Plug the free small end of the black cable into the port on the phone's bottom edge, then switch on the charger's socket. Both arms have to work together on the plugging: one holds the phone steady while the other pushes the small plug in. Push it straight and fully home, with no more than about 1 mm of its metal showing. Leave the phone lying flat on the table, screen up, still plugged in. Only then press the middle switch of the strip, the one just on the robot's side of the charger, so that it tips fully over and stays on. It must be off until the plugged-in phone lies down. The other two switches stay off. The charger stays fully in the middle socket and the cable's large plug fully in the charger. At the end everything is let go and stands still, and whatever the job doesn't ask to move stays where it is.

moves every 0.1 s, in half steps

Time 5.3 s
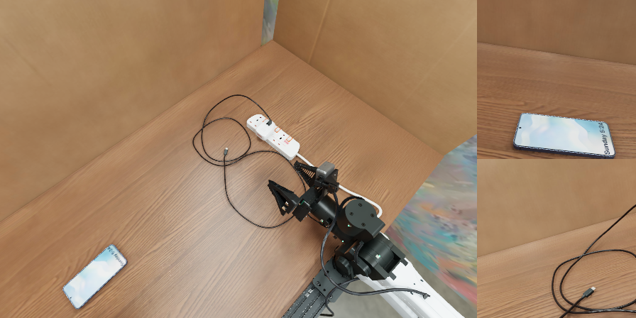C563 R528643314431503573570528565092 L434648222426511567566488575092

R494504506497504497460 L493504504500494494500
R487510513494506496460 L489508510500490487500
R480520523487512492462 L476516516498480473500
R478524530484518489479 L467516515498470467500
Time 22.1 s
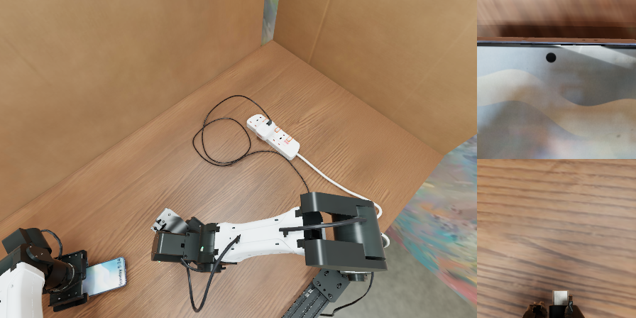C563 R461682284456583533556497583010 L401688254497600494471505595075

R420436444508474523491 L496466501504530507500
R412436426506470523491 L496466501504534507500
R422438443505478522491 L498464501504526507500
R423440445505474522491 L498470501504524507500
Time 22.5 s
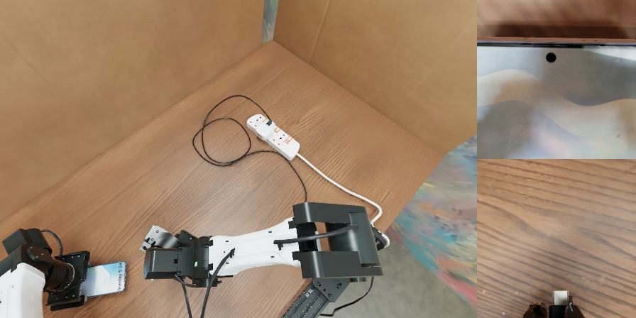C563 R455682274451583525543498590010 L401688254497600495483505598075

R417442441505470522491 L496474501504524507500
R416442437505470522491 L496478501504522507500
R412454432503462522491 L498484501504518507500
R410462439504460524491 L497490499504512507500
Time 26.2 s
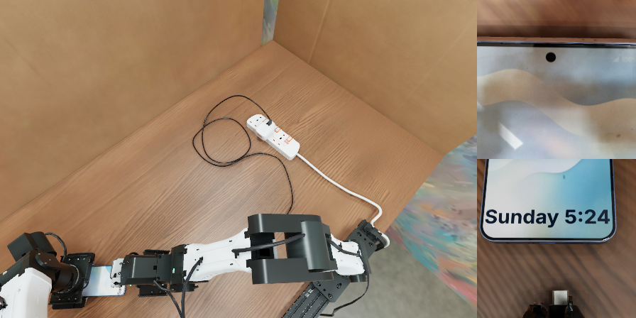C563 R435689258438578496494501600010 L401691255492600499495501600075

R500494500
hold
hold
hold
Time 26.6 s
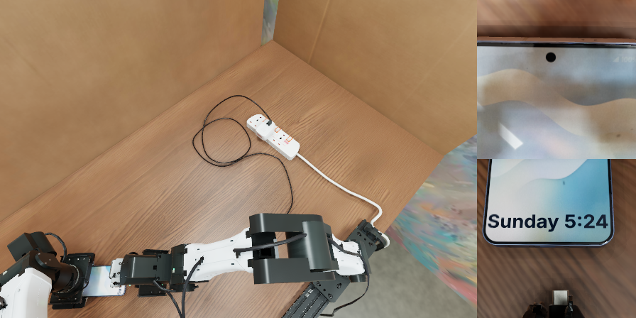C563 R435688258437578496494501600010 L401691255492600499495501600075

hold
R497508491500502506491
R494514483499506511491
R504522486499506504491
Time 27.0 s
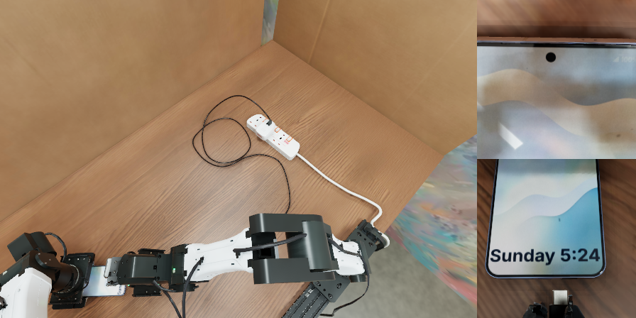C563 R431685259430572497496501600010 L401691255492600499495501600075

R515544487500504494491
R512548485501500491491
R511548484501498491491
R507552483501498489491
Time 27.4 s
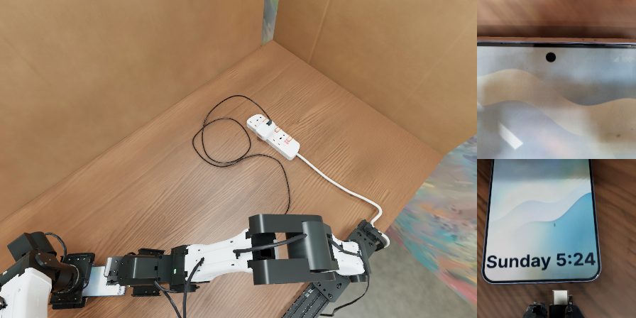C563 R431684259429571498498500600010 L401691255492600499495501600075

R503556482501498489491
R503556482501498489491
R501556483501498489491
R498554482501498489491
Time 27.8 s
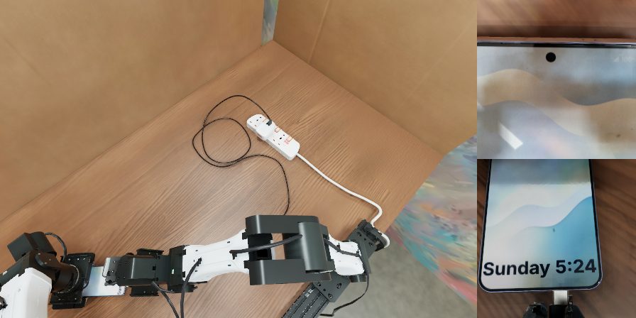C563 R429685259429570498498500600010 L401691255492600499495501600075

R501552483501498489491
R509552482500498487491
R513554483500498487491
R513554483500498487491
R515554482500498487491
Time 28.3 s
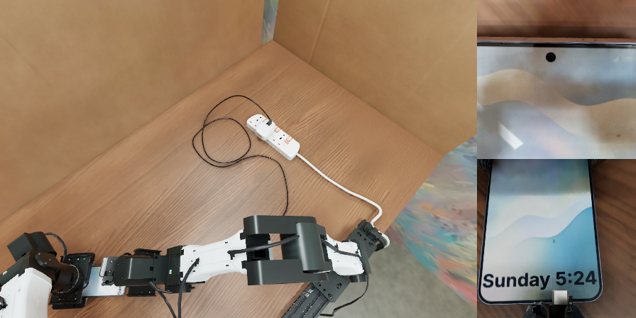C563 R428685259429570499498500600010 L401691255492600499495501600075

R515554482500498487491
R514546485500498487491
R510530491499498492491
R508522491498496494491
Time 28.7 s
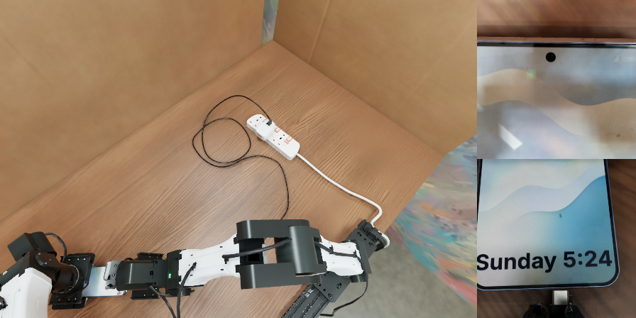C563 R429691258432573499498499600010 L401691255492600498495501600075

R503508495
R503504497
R501504497
R501504497
R501502497
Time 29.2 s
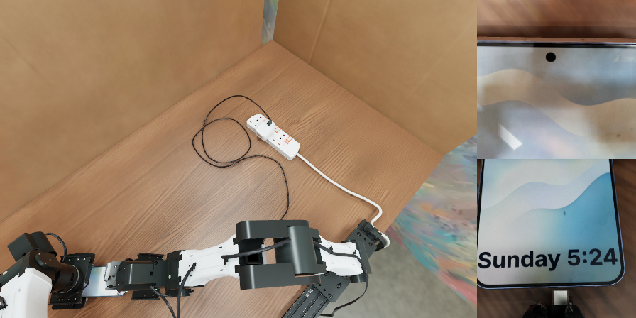C563 R429691257432574499498500600010 L401691255492600498495501600075

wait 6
R501502497
R502502493
R502502493
R502502493
R502502493
R502502493
R502502493
R503502495
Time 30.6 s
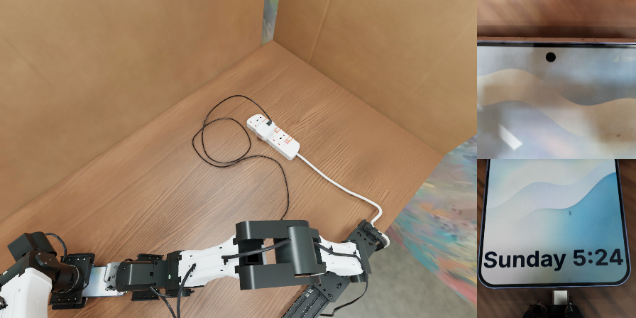C563 R429691256432574498497500600010 L401691255492600498495501600075

R503502495
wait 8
R498502501
R496502499
R494502500
R491500499
R491500499
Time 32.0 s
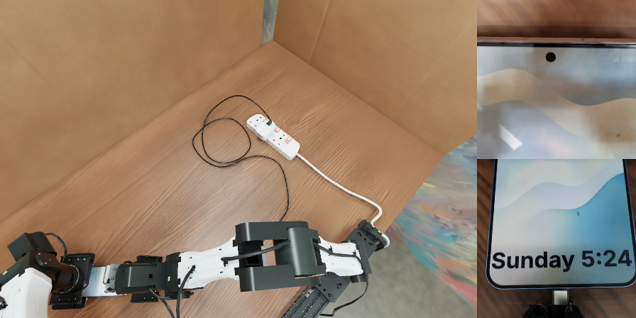C563 R429691255433574498497500600010 L401691255492600498495501600075

R492502501
R494502502
R494502502
R494502502
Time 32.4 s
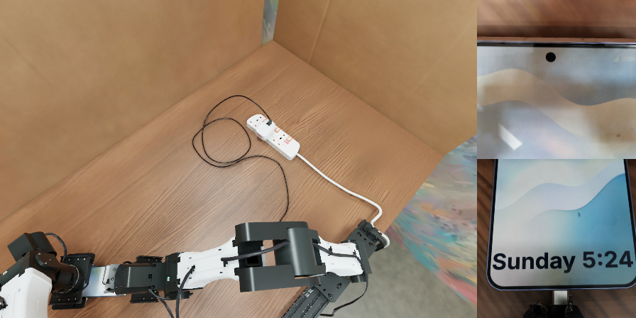C563 R429691255433574498497500600010 L401691255492600498495501600075

R494502502
R494500502
R494502502
R494502502
R494500502
R494500502
R494500502
R494502502
R496502501496506501491
R499502503492510501491
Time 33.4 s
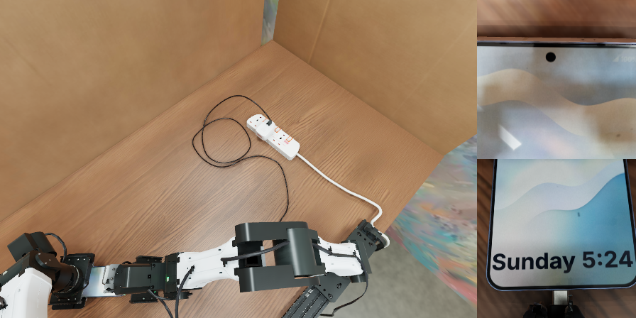C563 R429691255433574498498501600010 L400691254492600498494501600075

R499502503488514502491
R498502501485514501491
R496502501490512501491
R494502500494508500491
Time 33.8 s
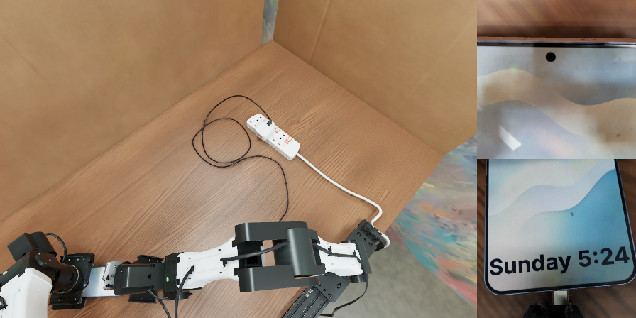C563 R429691255433574498503506600010 L400691254492600498494501600075

R496502501
hold
hold
hold
R496500499504496499491 L503502501
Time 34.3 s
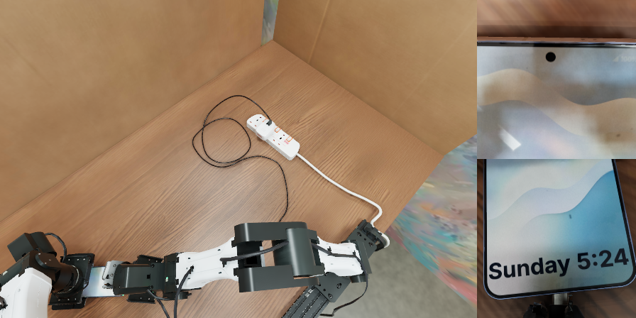C563 R428691255433574498505507600010 L400691254492600498494502600075

R494500500508492497491
R489498499511488496491 L506500500
R485498499514484498491 L508500499
R479498501512486498491 L513502500
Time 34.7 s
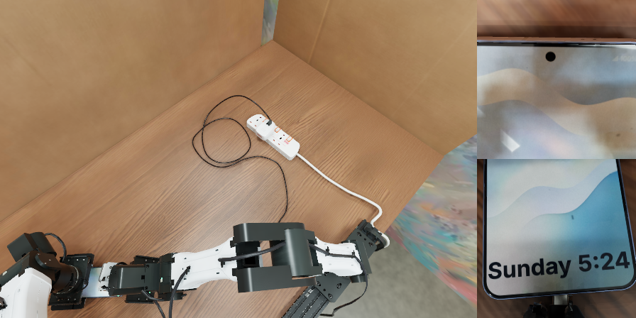C563 R427691255436577498501503600010 L400691254490600497494502600075

R477498499509490501491 L517502501
R479498501505494503491 L520502504
R485498501503496503491 L525502505502500493500
R488498502 L527500506501502491500
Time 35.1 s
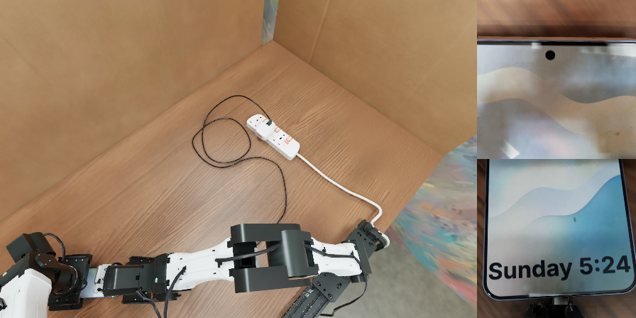C563 R426691255436577499499501600010 L398691254488599497493502600075

R490498501 L529502505503502491500
R492500503 L527500506503500491500
R501500502 L525500505503500491500
R507500502 L519500506503502491500
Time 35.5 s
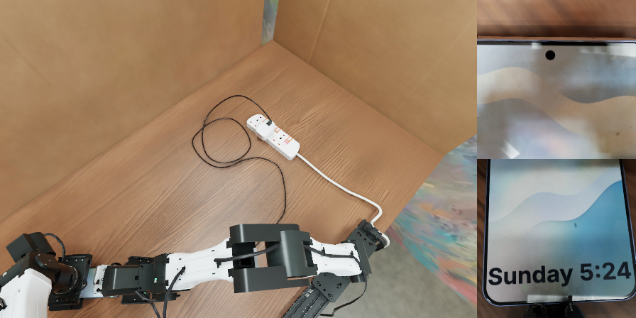C563 R425691255436577499498500600010 L398691254488599497493502600075

R514500504 L515502506503502491500
R516500503 L515500506503500491500
R516500503 L515500508503500491500
R514500504 L515500506503500491500
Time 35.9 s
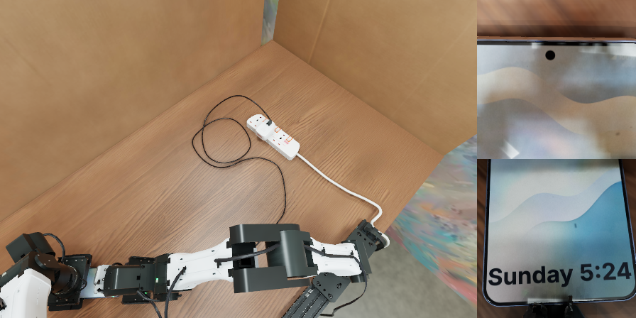C563 R425691255435576499498500600010 L398691254488599497493502600075

R514500504 L515500508504502492500
R514500504 L515500508504502492500
R514500504 L516500505503502491500
R514500504 L515500506504502492500
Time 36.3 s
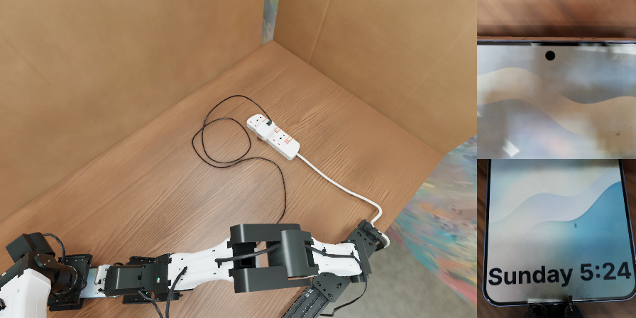C563 R426691255435576498498500600010 L399691254489599497493502600075

R511500503 L513500506503500495500
R507500502 L508500506
R505500503 L506500506
L504500505
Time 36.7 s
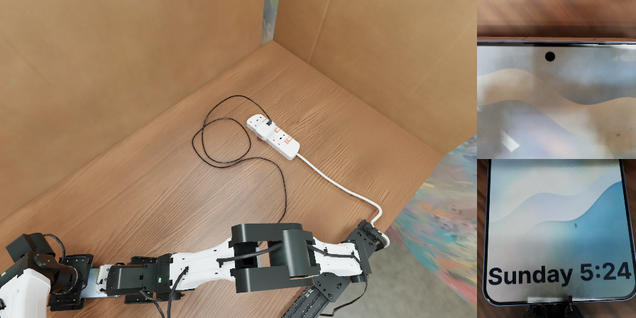C563 R426691255435576498498500600010 L400691254491600498493502600075

L504500505
L504500505
L504500505
L504500505
L504500505
L502500506
L501500504
L502500506
L501500504
R500498500500500500523 L501500504500500500517
R501498502500500500523 L501500504500500500517
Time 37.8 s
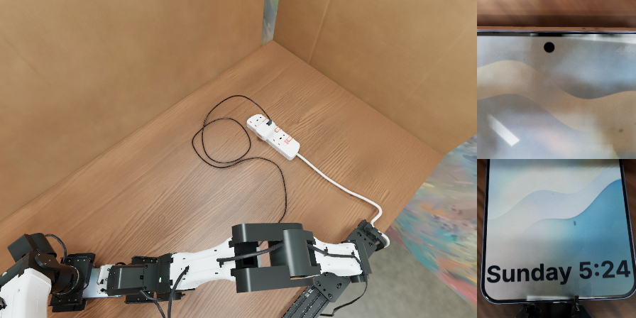C563 R427691255435576499498500600023 L401692254494600498493501600086

R500496500500500500516 L495494504501500504511
R499492498 L485488501498500507500
R499486498 L482482497497500509500
R499478498 L480478498497500509500
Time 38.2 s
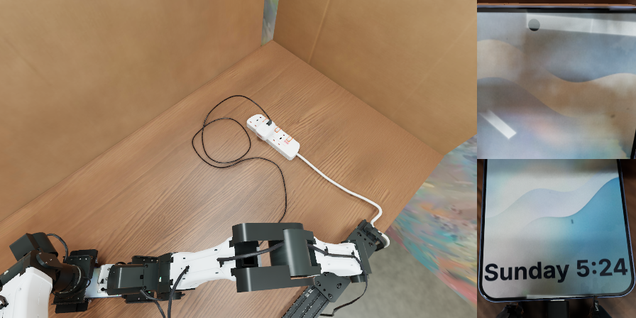C563 R427691256436577499498500600031 L403692255497600499493500600091

R499466498 L477470499497500509500
R499454498 L472462503497500511500
R502442499500500506500 L466446507501500515500
R502428499499500511500 L463428508503500516500
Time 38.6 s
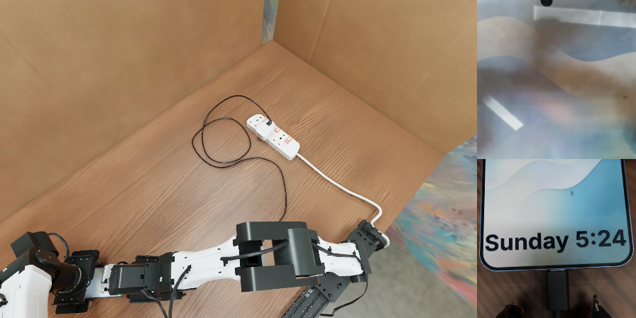C563 R431691256440580499498500600031 L405691254501600496494504600091

R494424500500500513500 L461422509504500518500
R484424497499500517500 L459422509506500519500
R478428497499500517500 L461424509507500521500
R478436497499500517500 L461426509507500521500
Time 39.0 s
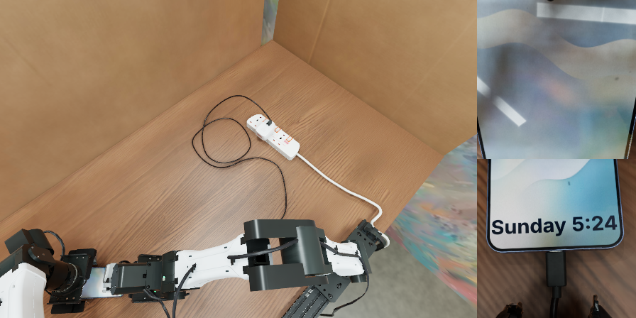C563 R433689256441581499498500600031 L405687254502600495494505600091

R478438497499500515500 L461424509507500521500
R478436497499500515500 L459420511508500523500
R478434497499500517500 L459420509508500523500
R478432497499500517500 L459420509508500523500
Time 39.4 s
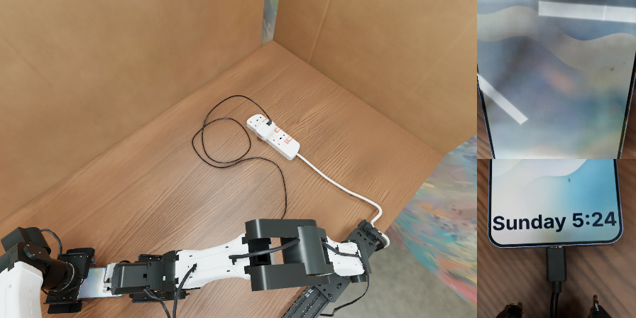C563 R434688256441581499498500600031 L404685254502600494494506600091

R478436497499500517500 L459424509509500522500
R476438497499500517500 L461430509509500522500
R476442497499500515500 L462436506508500523500
R474442498499500517500 L462436506508500523500
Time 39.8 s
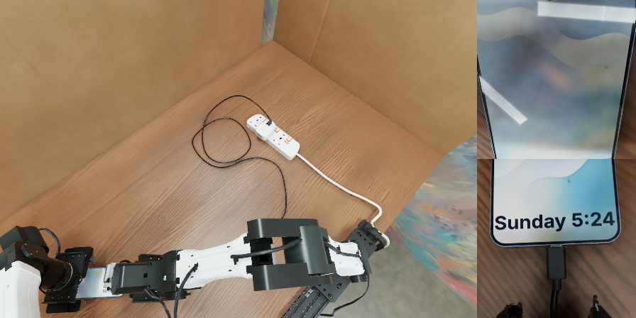C563 R434687256441581499497500600031 L404684255502600495494505600091

R473442496499500517500 L462436506508500523500
R476446497499500515500 L462436506508500523500
R479460499500500513500 L465440503507500521500
R484478497501500508500 L473458501505500515500
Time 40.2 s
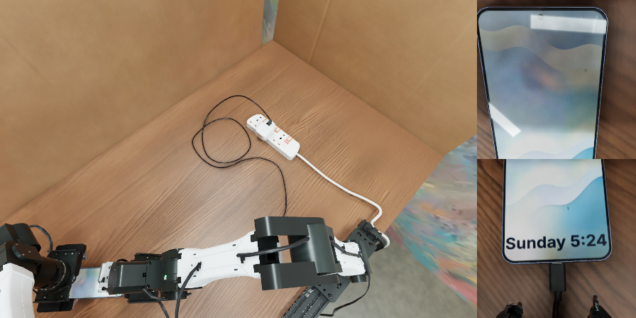C563 R432682256437578498497500600031 L401677256495600498494501600091

R487488498 L484482497501500508500
R491492499 L494502494
R493494498 L498506494
L501506496
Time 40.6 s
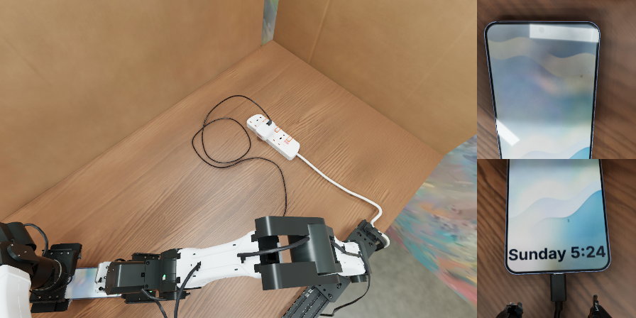C563 R431680256435576498497500600031 L400675256492600498494501600091

L501506497
L501506497
L501506497
L501506497
L501506497
L501506497
R501504502 L501506497
L501506497
R501504502 L502506499
L502506499
L502506499
R521500518500502500469 L507498496
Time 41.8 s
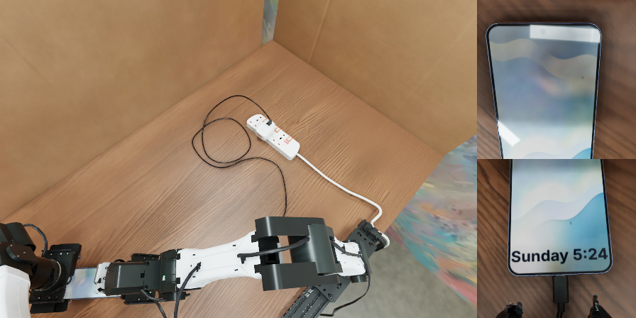C563 R431680255435576498497500600021 L400675256492600498494501600091

R539498536500504500469 L510492492
R564498553499506498491 L513484489
R573494567499506498500 L516476486
R576490576499508498500 L518466486
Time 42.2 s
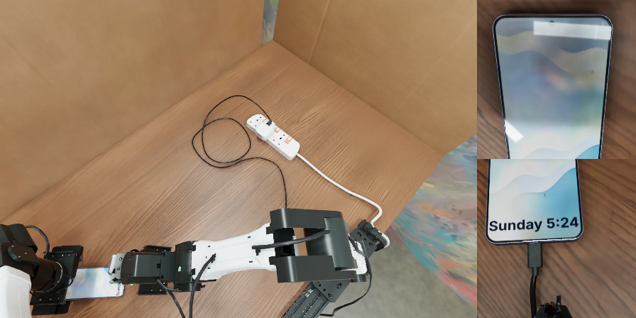C563 R439678262434575500499500600000 L401675254494600497494503600091

R558496555 L513464489
R559498550 L512462492
R565502550499502498500 L515464489
R578502563499504496500 L518462486
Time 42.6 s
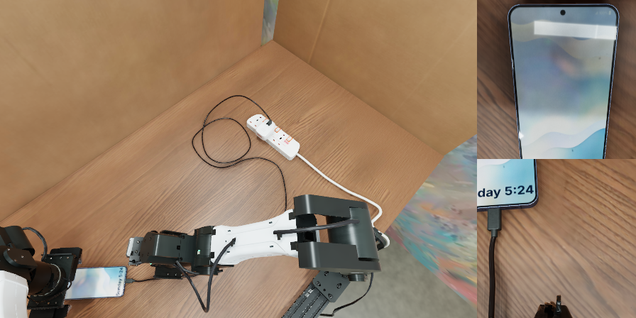C563 R447677270434575502502499600000 L403672253493600497494503600091

R561500550 L513466489
R559500546497504499500 L514464491
R566502548 L515466489
R580504558497504497500 L518462486
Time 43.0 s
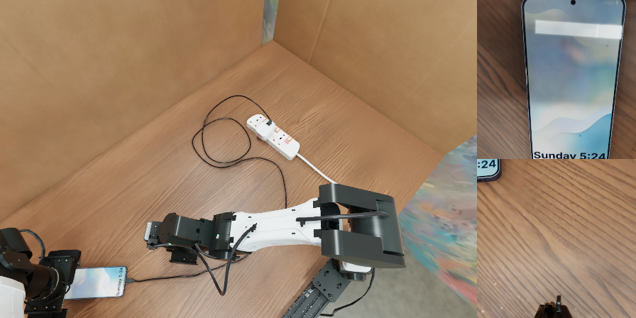C563 R456675278434575504505499600000 L404669251493600497494503600091

R561504545 L514466491
R560504541497502499500 L512470492
R567506543 L512474492
R580506556497504497500 L516474491
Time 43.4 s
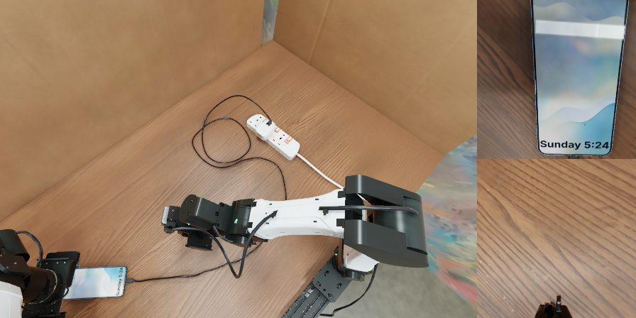C563 R464673287433574506508499600000 L406666250493600497494503600091

R562506541 L513476494
R563508536 L509480497
R571512538496500495500 L508484497
R584512550496502495500 L508486497
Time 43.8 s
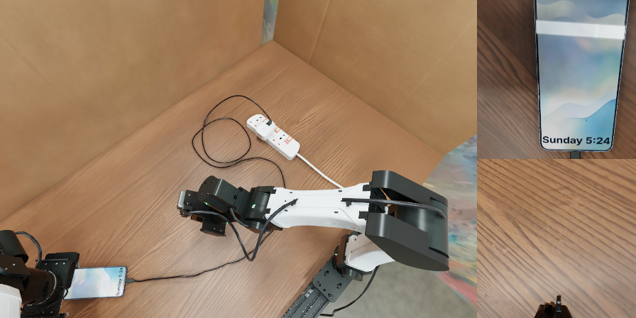C563 R472671295432573508511499599000 L406665249493600497494502600091

R566512533496500495500 L508486497
R564512529496500495500 L508486497
R571516531494500494500 L506486498
R584514544494502494500 L504490501
